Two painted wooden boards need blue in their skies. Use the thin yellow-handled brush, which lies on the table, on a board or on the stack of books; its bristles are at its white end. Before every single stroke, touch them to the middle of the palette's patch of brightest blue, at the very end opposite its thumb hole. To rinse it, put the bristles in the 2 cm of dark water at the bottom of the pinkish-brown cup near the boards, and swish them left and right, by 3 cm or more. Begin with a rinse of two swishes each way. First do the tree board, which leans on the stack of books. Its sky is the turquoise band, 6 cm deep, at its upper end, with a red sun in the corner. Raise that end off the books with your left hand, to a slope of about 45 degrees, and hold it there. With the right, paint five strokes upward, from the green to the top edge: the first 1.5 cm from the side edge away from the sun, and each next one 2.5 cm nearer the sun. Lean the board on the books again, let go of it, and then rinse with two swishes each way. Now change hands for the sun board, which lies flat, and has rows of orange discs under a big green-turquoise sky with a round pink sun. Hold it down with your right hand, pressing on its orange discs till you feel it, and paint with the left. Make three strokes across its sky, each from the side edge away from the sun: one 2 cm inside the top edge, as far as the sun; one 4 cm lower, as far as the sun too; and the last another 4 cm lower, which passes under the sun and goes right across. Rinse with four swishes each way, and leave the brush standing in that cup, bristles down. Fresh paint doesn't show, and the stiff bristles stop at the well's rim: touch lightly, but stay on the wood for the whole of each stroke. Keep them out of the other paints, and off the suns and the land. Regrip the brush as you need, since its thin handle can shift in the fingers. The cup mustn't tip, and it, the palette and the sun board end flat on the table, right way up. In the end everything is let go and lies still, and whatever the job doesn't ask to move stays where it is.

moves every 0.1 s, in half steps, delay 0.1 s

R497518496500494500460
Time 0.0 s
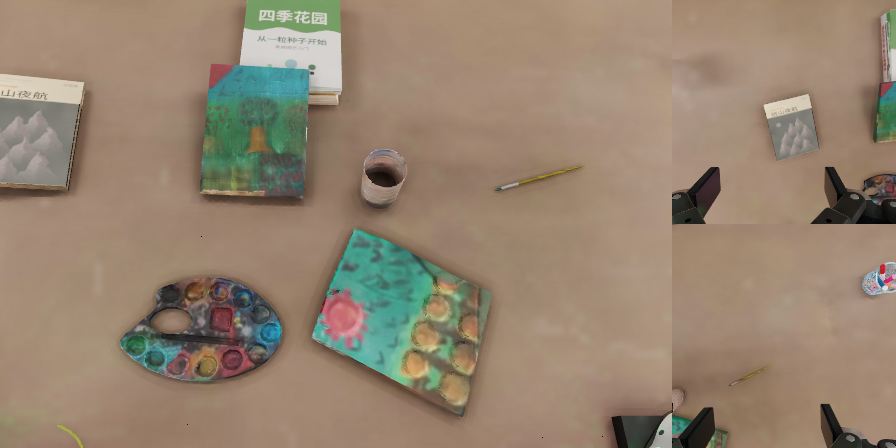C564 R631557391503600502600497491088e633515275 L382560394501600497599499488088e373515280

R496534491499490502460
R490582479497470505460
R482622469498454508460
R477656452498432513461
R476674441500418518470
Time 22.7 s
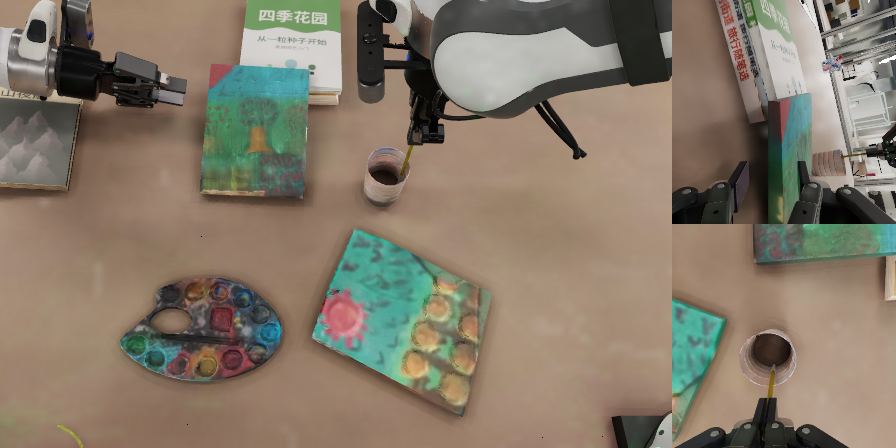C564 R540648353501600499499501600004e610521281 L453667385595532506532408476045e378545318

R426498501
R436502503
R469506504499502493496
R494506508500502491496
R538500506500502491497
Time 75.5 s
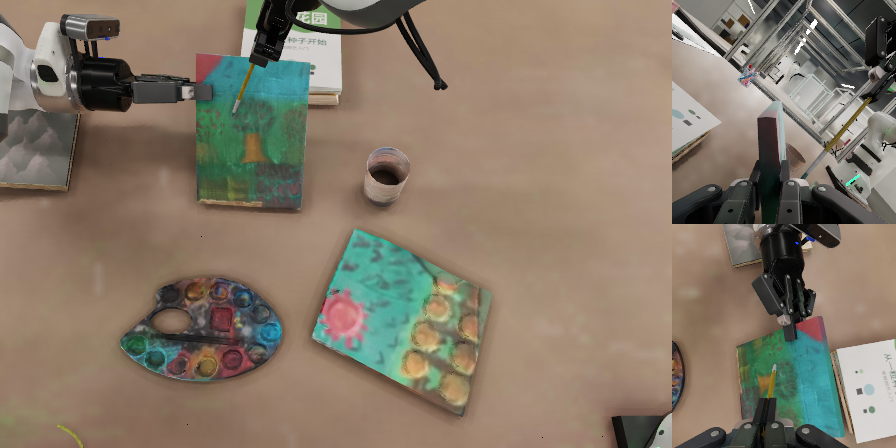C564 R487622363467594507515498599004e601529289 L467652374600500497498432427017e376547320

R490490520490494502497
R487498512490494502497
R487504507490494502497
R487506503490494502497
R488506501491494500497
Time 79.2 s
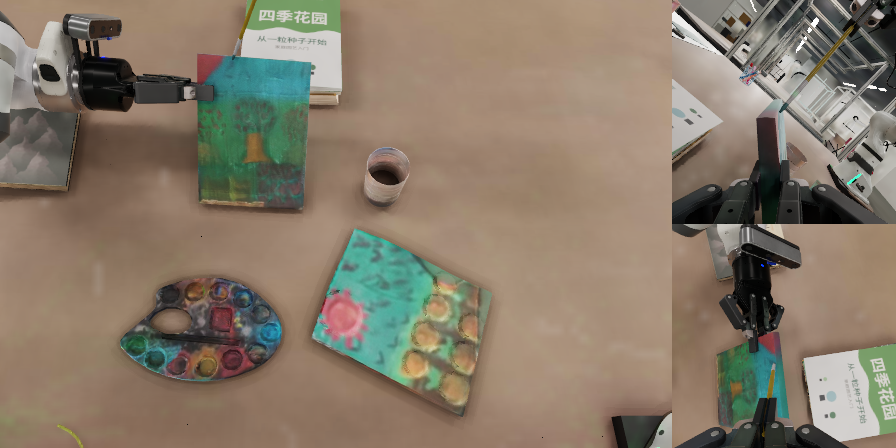C564 R488612382465594501513503599004e599538299 L468652374600501496498432427017e376547320

R519456458
R540450435
R581466415502498487497
R617484407502496479497 L496498503
R639504407502492470497 L496498503
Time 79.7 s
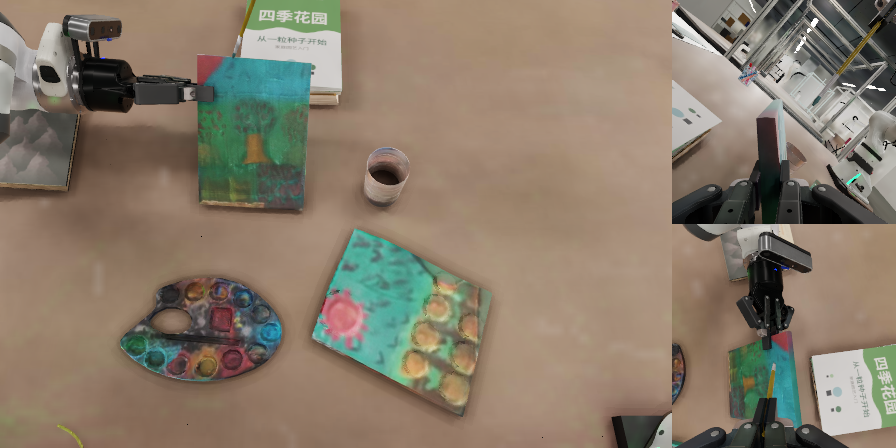C564 R491605374467594501511502599004e602532294 L468652373600501496498432427017e376548320

R648518411505490464497 L498498504
R650532421506488461497 L498500513494500499490
R648540429508486457497 L500504522487498500490
R643552438506486461497 L501510530479498503490
R635558445506488465497 L502516537471496503490
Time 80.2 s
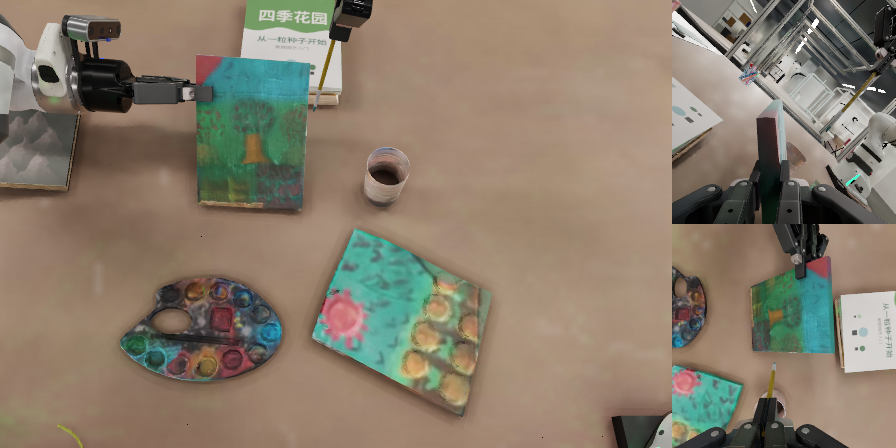C564 R513609358487599498504503600004e610522282 L467653374600501497498430429017e376548320

R616564460508490475497 L506524541465494507490
R599566472510494480497 L507532544459494511490
R572554487510496489497 L511538546457492514490
R547542501512496495497 L511540546456492516490
R528522512512498499497 L513540545456492516490
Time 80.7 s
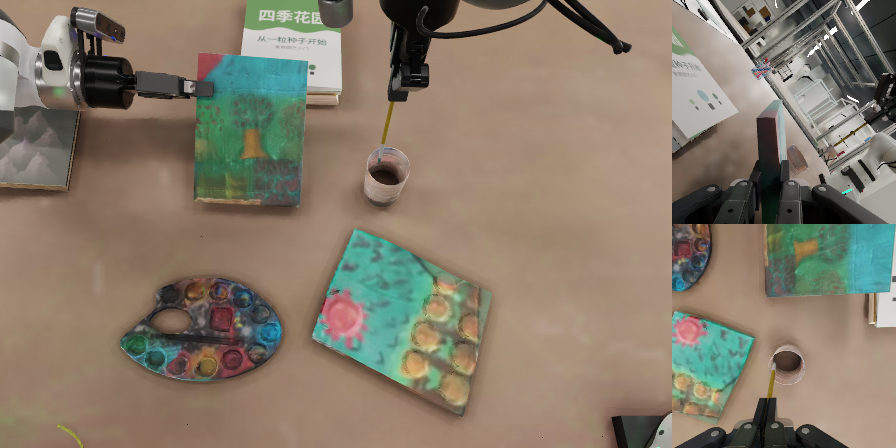C564 R529621349501600495499505600004e613518276 L467656378600504499502416445017e376550322

R518506518512498499497 L514540543458492517490
R512498520512498499497 L515540541461494516490
R510494521513498500497 L514540539463494515490
R508494520512498499497 L511538535468496511490
R509496518512498499497 L510536530473498509490
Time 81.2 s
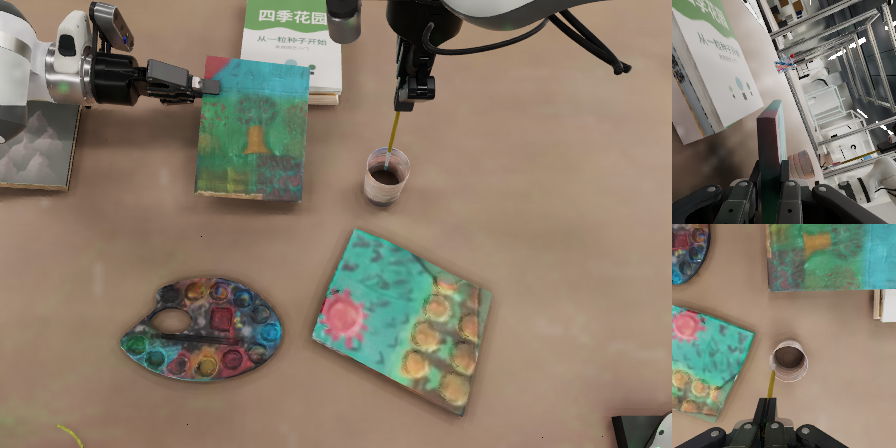C564 R531624348502600496499504600004e614518275 L468662383599510500510406466017e378553323

R509496513509498500497 L509532527480498508490
R506498510506500501497 L506528523485500508490
R504500504 L506520519489500508490
L506516514492502507490
L507512513495502506490
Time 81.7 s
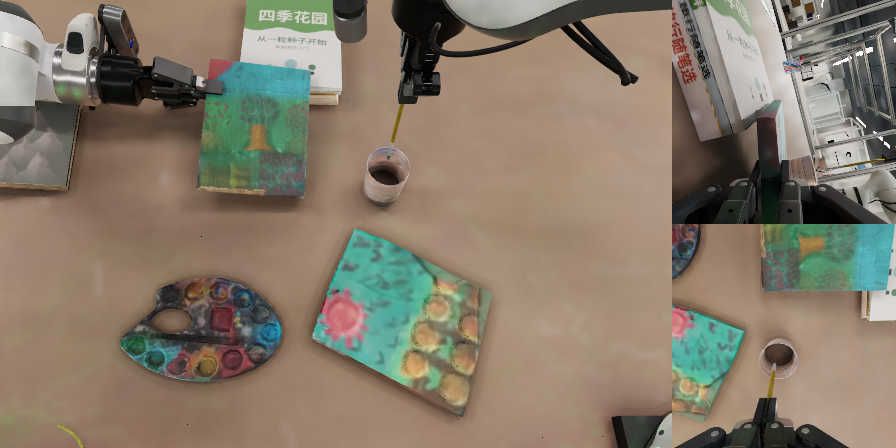C564 R532623350502600501498499600004e615517274 L468665385599511500511404476017e379556324

L507512513496502507490
L506512510496502507490
L506510510497502505490
L504506506
L501506503
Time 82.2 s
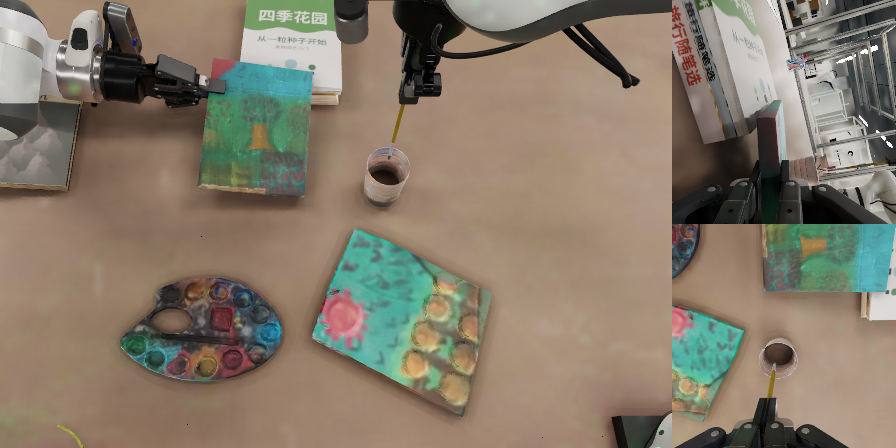C564 R532623350502600501498499600004e615517274 L469666386599513499513403477017e380556325

L499506502
L497506501
L497506501
L497506501
L498506499
L498504499
L498504499
hold
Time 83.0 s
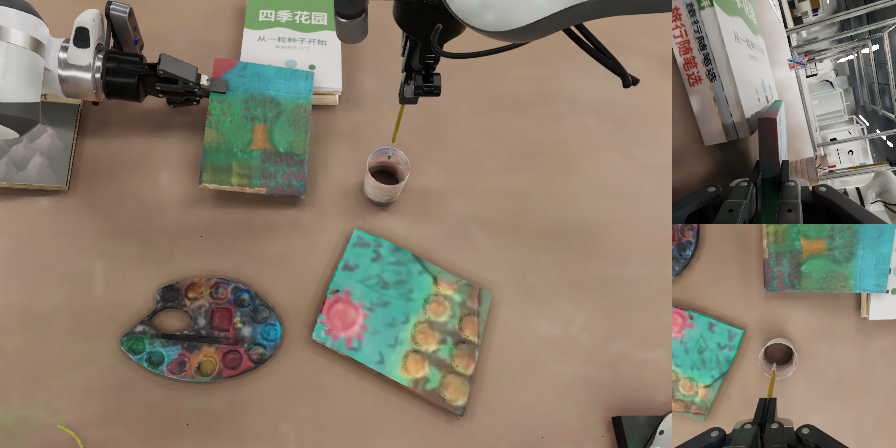C564 R532623350502600501498499600004e615517274 L469666387599514499513403477017e380557325

hold
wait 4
L497504501501498507528
L496510503502496514528
L496516503503494521528
L500508500503494521519
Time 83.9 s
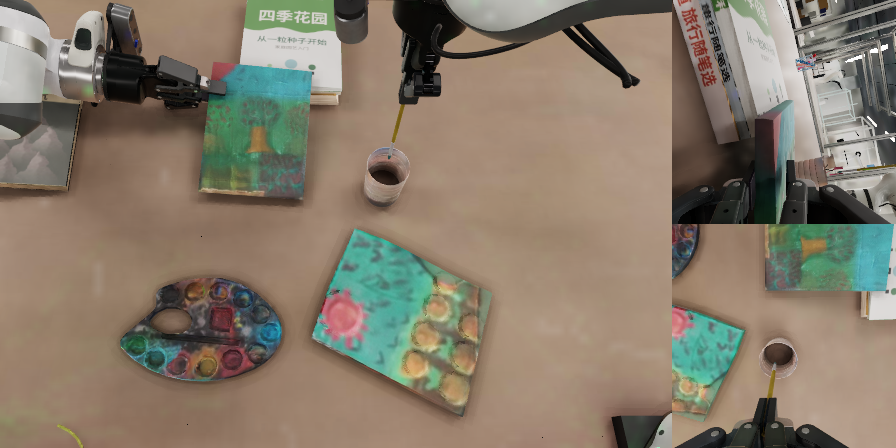C564 R532623350502600501498499600004e615517274 L468670387598518500518404478031e380556325

L500500500503494521510
L497498496502494523500
L479486492503494517500
L462474487502496510500
R503530504 L434454484507498508500
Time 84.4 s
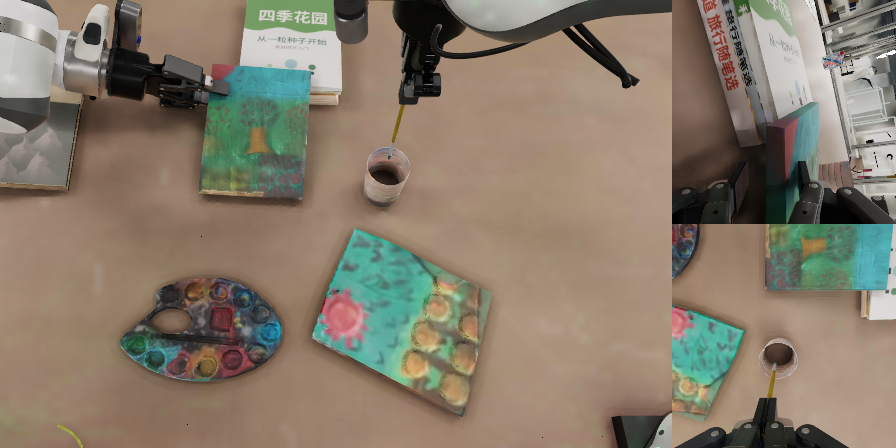C564 R532623350502600501498499600004e615517274 L468673389595531503531408477046e383553322

R509562505501500498497 L411440482512500513500
R519608507 L429418464520504519500
R532644507 L453402447528508525500
R536636505 L495380412543516540500
R535610502 L525364385555524555500
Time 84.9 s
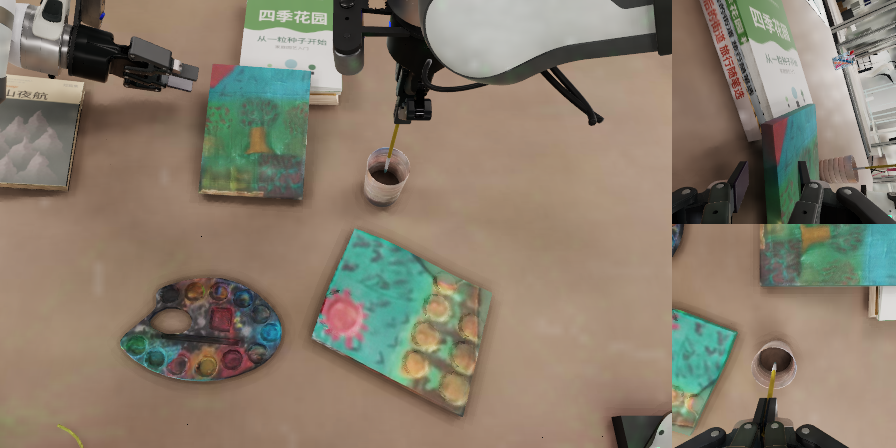C564 R533638352502600501498499600004e612519279 L456664390591541506541414469046e382541313

R531560500 L547356362561534565500
R531522500 L553352352563540570500
R527496500 L547354349560544571500
R522486500 L538362354554544570500
R487488495 L527382370543538557500
